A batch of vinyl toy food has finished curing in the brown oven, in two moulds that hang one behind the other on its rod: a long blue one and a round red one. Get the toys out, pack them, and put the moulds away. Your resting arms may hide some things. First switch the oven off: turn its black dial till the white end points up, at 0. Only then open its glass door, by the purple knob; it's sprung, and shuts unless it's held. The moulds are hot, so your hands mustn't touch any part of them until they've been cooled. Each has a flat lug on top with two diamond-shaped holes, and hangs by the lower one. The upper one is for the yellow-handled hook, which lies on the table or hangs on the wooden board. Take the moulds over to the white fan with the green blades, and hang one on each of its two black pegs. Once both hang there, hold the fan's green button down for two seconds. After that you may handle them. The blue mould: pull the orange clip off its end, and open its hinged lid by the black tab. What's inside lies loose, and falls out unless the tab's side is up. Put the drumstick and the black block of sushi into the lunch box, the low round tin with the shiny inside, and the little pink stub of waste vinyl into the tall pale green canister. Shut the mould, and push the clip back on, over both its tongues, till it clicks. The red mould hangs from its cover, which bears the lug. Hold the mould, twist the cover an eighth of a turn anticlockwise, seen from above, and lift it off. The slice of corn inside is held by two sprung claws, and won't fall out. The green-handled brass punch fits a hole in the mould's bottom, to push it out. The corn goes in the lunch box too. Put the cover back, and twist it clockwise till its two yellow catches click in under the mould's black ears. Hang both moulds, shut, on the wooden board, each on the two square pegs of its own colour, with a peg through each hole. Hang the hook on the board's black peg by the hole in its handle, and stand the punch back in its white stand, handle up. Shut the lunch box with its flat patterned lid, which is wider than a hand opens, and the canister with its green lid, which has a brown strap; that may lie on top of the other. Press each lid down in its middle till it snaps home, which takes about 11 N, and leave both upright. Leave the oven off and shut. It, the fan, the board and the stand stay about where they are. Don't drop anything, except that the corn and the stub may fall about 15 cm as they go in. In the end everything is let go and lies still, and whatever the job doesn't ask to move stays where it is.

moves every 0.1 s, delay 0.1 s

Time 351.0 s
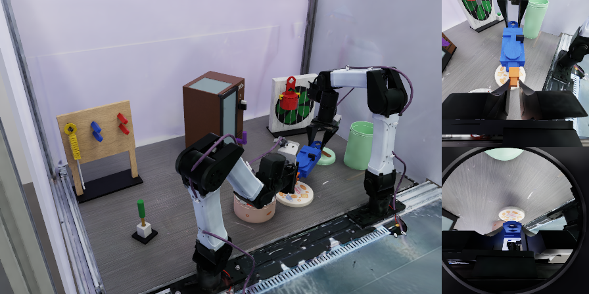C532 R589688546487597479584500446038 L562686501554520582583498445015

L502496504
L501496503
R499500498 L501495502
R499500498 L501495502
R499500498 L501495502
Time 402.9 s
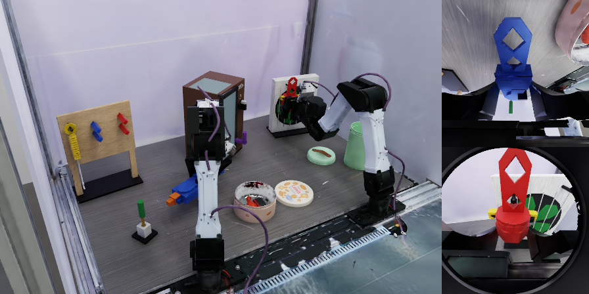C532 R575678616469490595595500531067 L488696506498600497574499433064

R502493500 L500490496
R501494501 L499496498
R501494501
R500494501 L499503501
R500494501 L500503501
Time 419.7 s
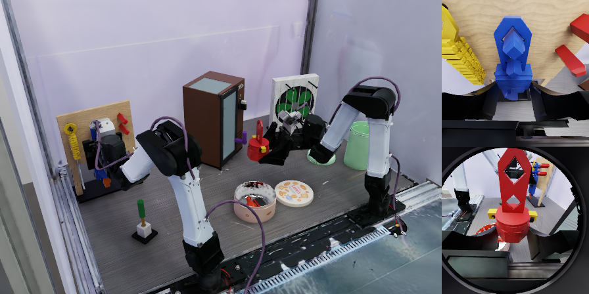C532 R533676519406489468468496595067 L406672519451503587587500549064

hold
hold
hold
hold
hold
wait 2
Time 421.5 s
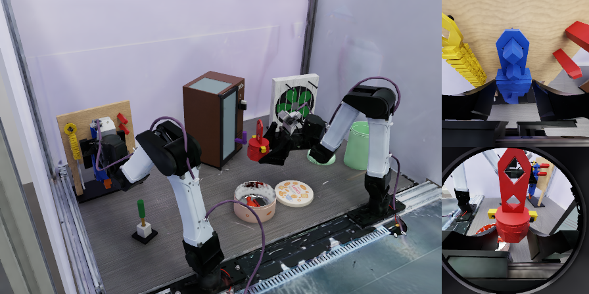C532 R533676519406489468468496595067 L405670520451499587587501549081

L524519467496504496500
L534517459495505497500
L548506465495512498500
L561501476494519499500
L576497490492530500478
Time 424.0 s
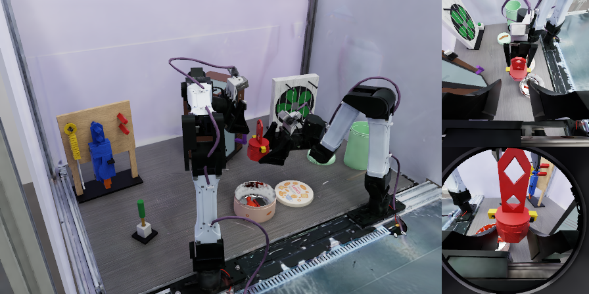C532 R533676519406489468468496595067 L524648518586539534535504406060

L506502494497504497500
L504500494498503497500
L505500492498503497500
L505499492497503497500
L505500492497503497500
L504500493498503497500
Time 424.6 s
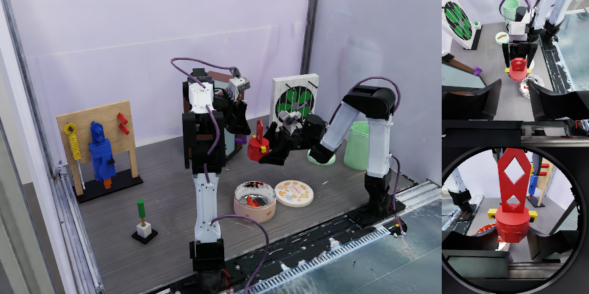C532 R533676519406489468468496595067 L525649518586540532534503406060

L504499495498502497500
L503499496499502498500
L502499498
hold
hold
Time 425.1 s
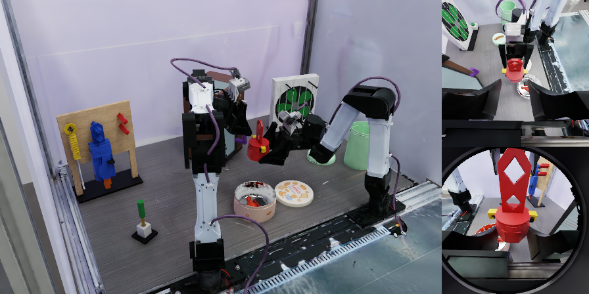C532 R533676519406489468468496595067 L526649516588538529532500405060

hold
hold
hold
hold
hold
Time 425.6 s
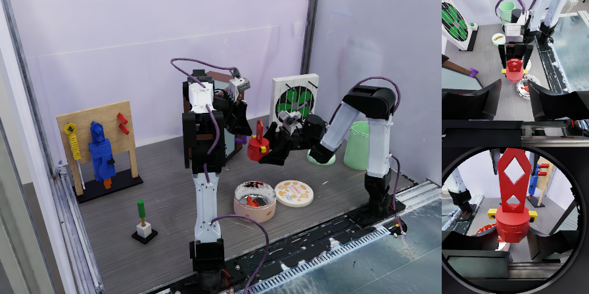C532 R533676519406489468468496595067 L526649517588538529531500405060

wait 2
L501508503499498501500
L501515507497497502500
L506518510498497502500
L509521511497496502500
L512523511497496502500
L513521512497496502500
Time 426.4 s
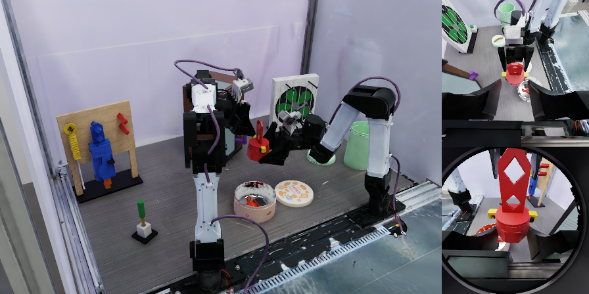C532 R533676519406489468468496595067 L530650518588538528530501405060

L511518511498496502500
L509516511498496503500
L507517509497495503500
L506517508497495503500
L504518505496496503500
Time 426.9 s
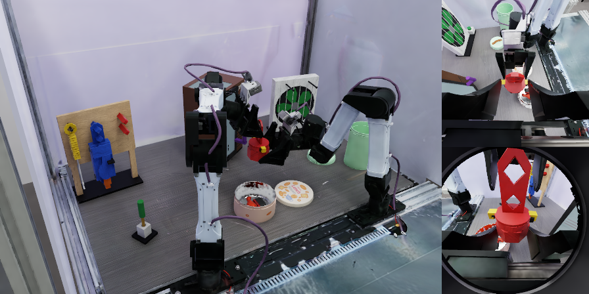C532 R533676519406489468468496595067 L536653520589538527529501404060

L502517503496496502500
L501508503498498501500
L500501502500499500500
L499500502
L499499502
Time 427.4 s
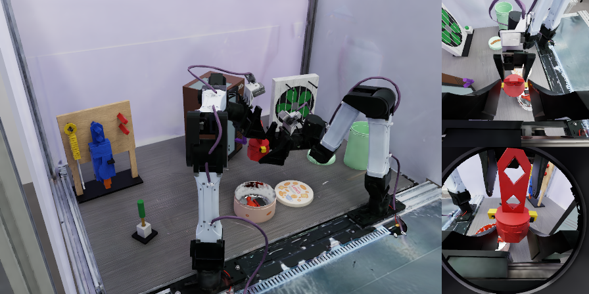C532 R533676519406489468468496595067 L538654520589538526528500404060

L499499502
L499499502
L499499502
L499499502
L499500502
L499499502
L499499502
L499500502
hold
L499500501501499501460
L499500501501499501460
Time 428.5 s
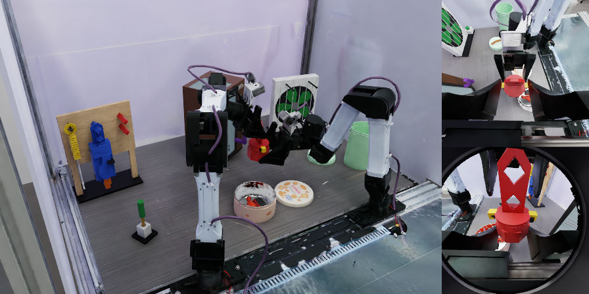C532 R533676519406489468468496595067 L538654520589537527529500404054

L499501500500499501460
L499501500500499501463
L499501500500500501463
L499501500500500501463
L496504507501491502490
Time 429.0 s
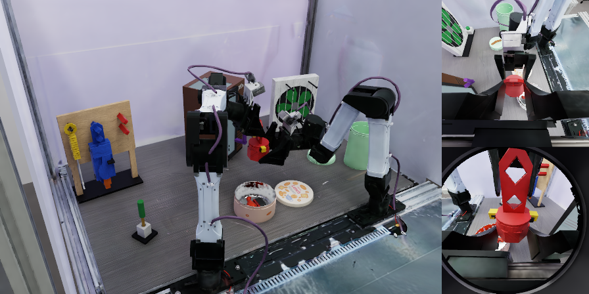C532 R533676519406489468468496595067 L538654520589537527529500404038

L493507514500481503490
L490506517501471502490
R500499498 L487503519501463500490
R500498498 L484503517501460499490
R500498498 L483503515500459499490
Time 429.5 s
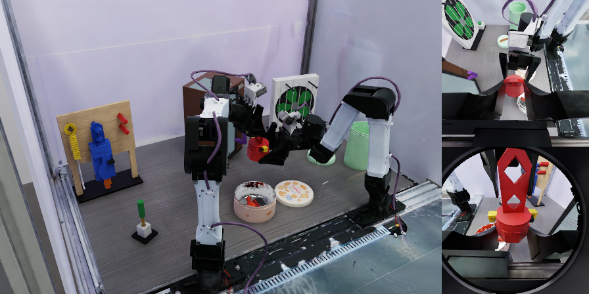C532 R533676519406489469469497595067 L538654521581538545548500412038

R500498498 L481503514500458499490
R500498499 L479503512500458500490
L478504510500459500490
L477504508500460500490
L480498506500464499490
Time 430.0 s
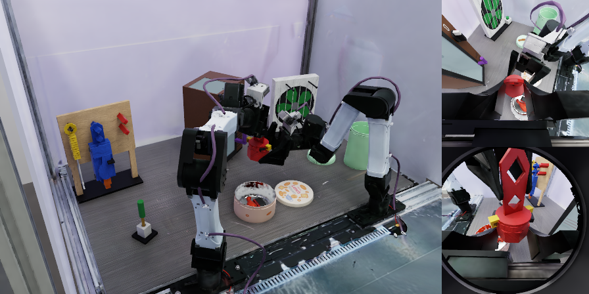C532 R533676519406489468469495595067 L537654522558537573578500438038

L483491503501468499490
L488491502500478500490
R499502499 L492493501498486501490
R500503499 L496488499498495501490
R500503500 L499483498499500501490
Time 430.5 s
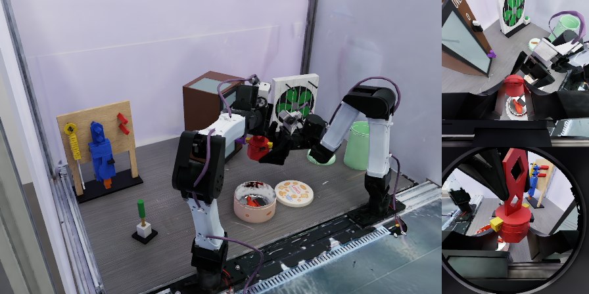C532 R533675519406488468468494595067 L536652522538539584591500458038

R500503502 L500478500
R500503502 L500478501
R500503502 L500480503502501500490
R500503502 L500484504
R500503502 L501491504
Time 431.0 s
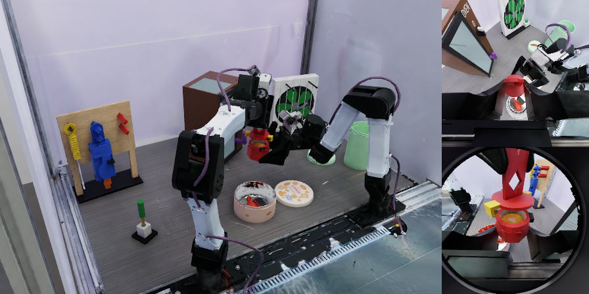C532 R533675518406488468468494595067 L536646521538539584591500459038

R500503501 L501495503
R500502501 L501496503
L500496503
L500495504
L501495504
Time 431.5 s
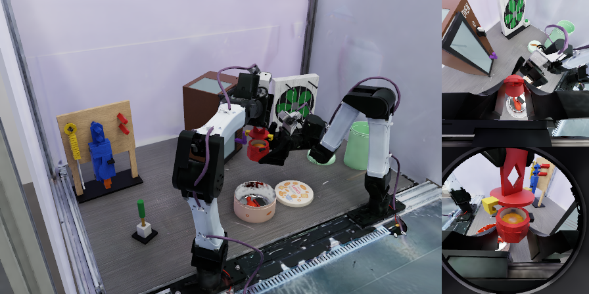C532 R533676518406489468468495595067 L536645521538539584591500459038

L501495503
L501495502
L501496502
L500496501
L501497501
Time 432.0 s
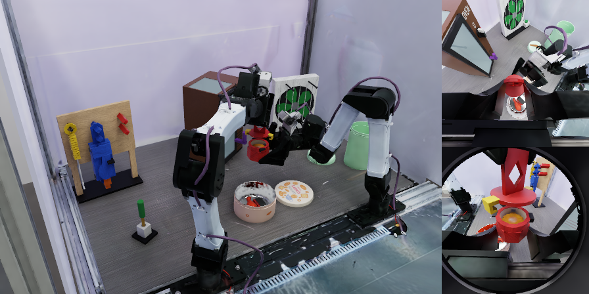C532 R533676518406489468468495595067 L536644522538539584591500458038

L501498501
L501498501
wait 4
L482507494498492501490
L464514487495485502490
L446514475495479503490
L431513463494474503490
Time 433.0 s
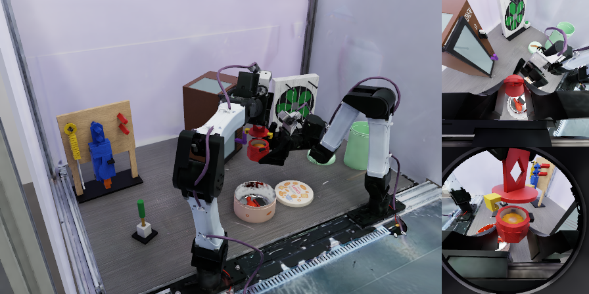C532 R533676518406489468468495595067 L534644522536539585592501461038

L429514461497473501490
L432516466500474499490
L437535474500476499490
L441549482500478498490
L445556486500481498490
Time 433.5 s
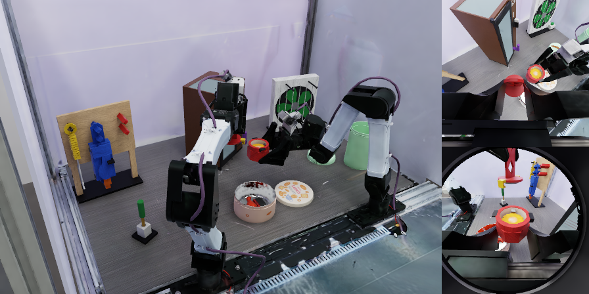C532 R533676518406489468468495595067 L511646510512536593599503487038

L447555487502483498490
L447549487504483498490
L447545487505483498490
L448545489505483498490
L447548490504483499490
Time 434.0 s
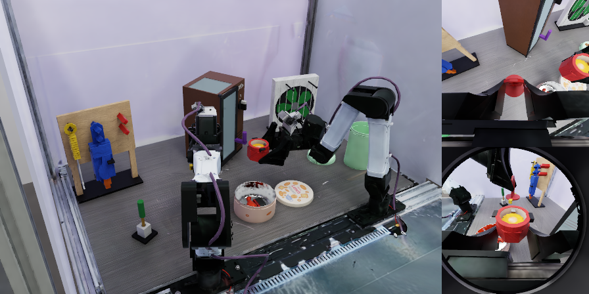C532 R533676518406489468468495595067 L489666505489536593599502511038

L447548489505483499490
L447545488505483500490
L451543488505484500490
L456541488504485500490
L468538489503489500490
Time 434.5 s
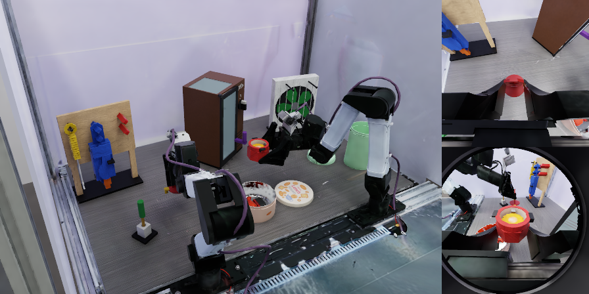C532 R533676518406489468468495595067 L467684501468534588594500534038

L477535489501491500490
L491529493501496500490
L500525495
L503524495500500500490
L504525493
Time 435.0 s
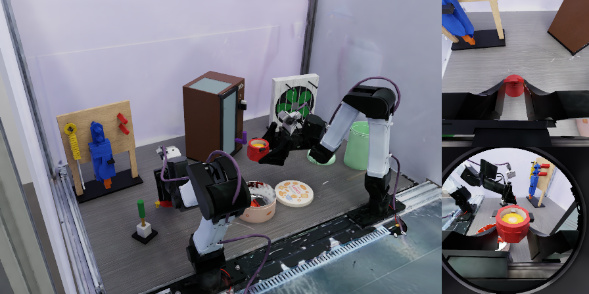C532 R533676518406489468468495595067 L461696499461534585591500542038

L504527491496499498490
L505529488494499497490
L503519492496499498490
L501510495
L501507495
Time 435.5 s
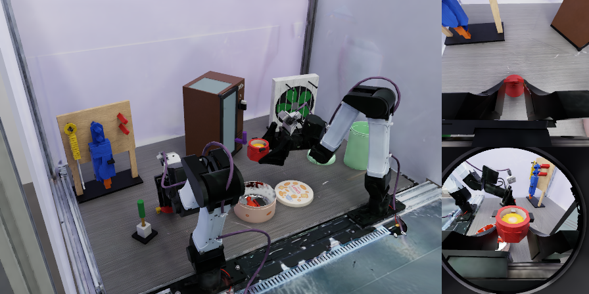C532 R533676518406488468468495595067 L461701499461536585591500542038

L502506494
L502506494
L502507494
L502507494
L502506494
L502506494
L502507494
L502506495
L502507495
L501506496
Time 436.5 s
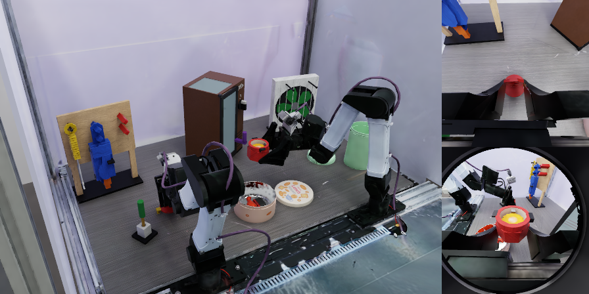C532 R533676518406488468468495595067 L461701499461537585591500541038

L500504497
L500503498
L500503498
L500502498
L500502499
L500502499
L500502499
L500502499
L500502499
L500502499
L500502499
L500502499
L500502499
L500502499
L500502499500500500523
L500502499500500500523
L500502499500500500522
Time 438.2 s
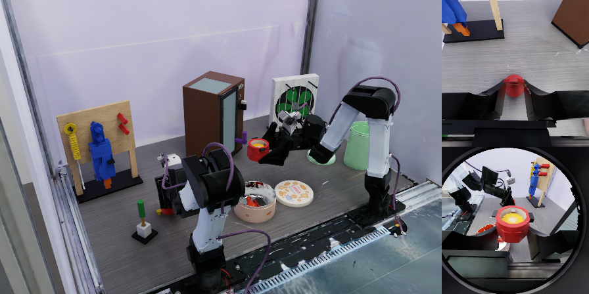C532 R533676518406488468468495595067 L461702498461538584591500542047

L499498502
L499495504
L499495504
L499495504
L499495504
L498494504
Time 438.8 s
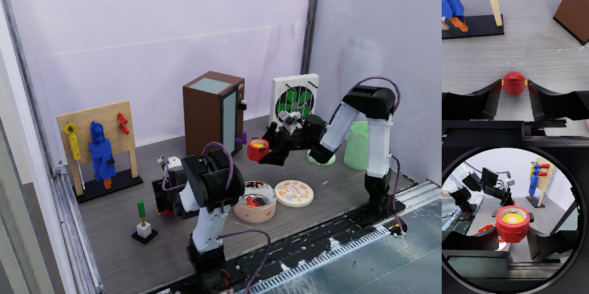C532 R533676518406488468468495595067 L462704497461539583591500542059

L504503491496500498500
L510512479491500495500
L514506467487500493500
L517499459485499492500
R498507504489505490490 L520486452480499489500
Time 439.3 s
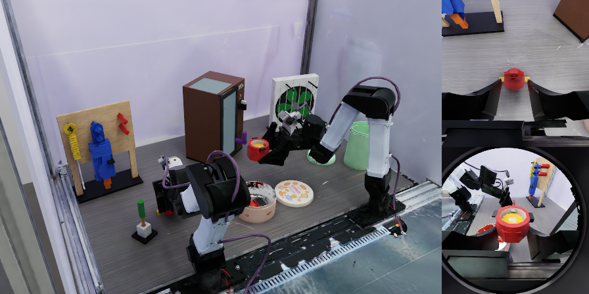C532 R533676518406488468468495595067 L463702493462542582591500542059

R497514508479510480490 L521475447475499487500
R499510507469514471490 L518457448469498483482
R502499504464516466490 L519451445462497479482
R504485497463515467490 L518449447459498477487
R505480493463515467490 L518449449458499475500
